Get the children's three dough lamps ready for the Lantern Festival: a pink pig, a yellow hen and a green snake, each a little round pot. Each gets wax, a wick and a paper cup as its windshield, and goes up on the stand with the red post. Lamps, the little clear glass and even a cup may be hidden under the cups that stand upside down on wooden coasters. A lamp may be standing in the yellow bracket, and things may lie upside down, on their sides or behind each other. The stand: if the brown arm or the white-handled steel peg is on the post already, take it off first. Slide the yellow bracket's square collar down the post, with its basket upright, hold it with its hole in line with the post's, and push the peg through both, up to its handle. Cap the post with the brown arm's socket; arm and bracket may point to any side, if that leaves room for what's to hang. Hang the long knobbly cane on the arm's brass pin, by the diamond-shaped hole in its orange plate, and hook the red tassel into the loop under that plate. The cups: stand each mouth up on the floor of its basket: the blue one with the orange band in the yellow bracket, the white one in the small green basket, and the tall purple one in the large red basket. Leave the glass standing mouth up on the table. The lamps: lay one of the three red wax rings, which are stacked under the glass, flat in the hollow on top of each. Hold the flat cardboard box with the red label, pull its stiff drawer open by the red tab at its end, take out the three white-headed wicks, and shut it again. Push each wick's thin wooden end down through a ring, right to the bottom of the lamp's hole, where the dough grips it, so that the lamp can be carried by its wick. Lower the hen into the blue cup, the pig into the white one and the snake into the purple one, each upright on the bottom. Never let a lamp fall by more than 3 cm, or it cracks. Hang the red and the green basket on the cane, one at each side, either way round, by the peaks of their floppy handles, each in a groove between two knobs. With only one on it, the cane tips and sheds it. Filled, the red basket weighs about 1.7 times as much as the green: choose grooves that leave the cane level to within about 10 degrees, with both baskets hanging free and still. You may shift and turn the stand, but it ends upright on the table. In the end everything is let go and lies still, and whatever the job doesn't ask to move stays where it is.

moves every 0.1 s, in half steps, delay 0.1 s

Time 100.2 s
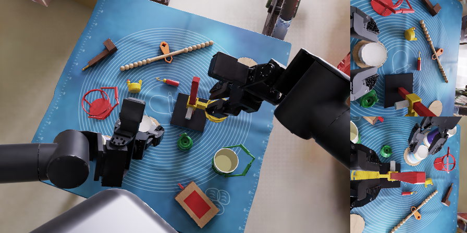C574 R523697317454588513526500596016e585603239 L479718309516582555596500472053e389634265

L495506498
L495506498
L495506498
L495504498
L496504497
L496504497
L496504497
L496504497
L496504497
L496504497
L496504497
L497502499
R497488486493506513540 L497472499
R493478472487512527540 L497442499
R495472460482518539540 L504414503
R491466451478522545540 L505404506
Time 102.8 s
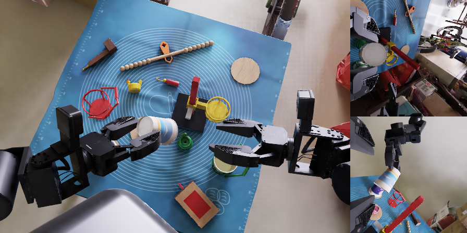C574 R516671289404514523525574563083e598617204 L488676296574544551567450445053e368607263

R488468446476520546500 L513452460509520453490
R488466446476520546500 L514452461509520453490
R489470447479518542500 L517448462510520450490
R490472454482516539500e490516437 L516448465510520450490
R491480464485512528500 L517452471509518455490
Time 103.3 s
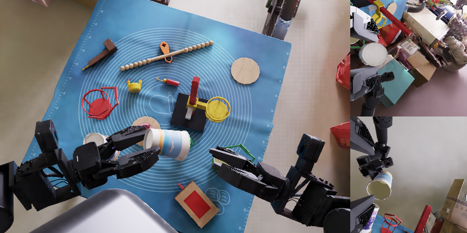C574 R513660276412479542498591542083e597621188 L492661283594495533521433429053e369614256

R493486474490510521500 L516456478509514460490e521550462
R498492487494504510500 L512466485507510470490e519540468
R498500492 L506476490505506479490
L503486496503504489490
L502492504
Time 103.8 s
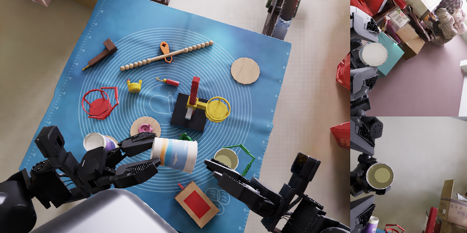C574 R512658273416473547492592538083e596623183 L495654279593472523499434425053e373623250

L501494502
L500496500
L501496502
L501494502
L501494502
L501494502
L501494502
L501494502
L500494500
L500496500
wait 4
R480494510501502502500
R460490523
R456486520
